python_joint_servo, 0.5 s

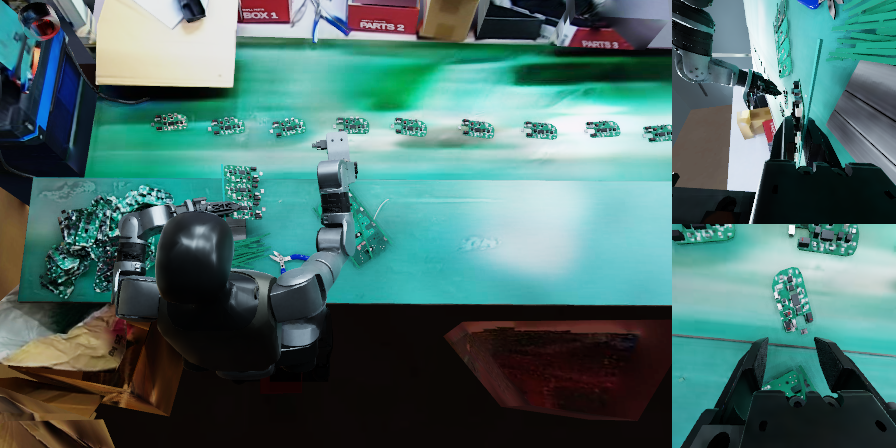R joints -49 -25 -3 16 2 90 20, 354 -214 27, 40 1 -92, 9 -100 2, 50. L joints -19 26 1 5 57 -71 -31, 243 18 73, 27 -89 -37, -9 35 -93, 7. Camera -197 -206 1360, 30 0 -95, -1 -100 0
right.servo_j([-0.855, -0.431, -0.046, 0.279, 0.037, 1.562, 0.353])
right.gripper.move(0.050)
left.servo_j([-0.338, 0.453, 0.018, 0.080, 1.001, -1.234, -0.542])
left.gripper.move(0.007)

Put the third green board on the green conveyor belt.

right.servo_j([-0.739, -0.727, 0.141, -0.103, 0.728, 1.602, 0.265])
right.gripper.move(0.051)
left.gripper.move(0.000)
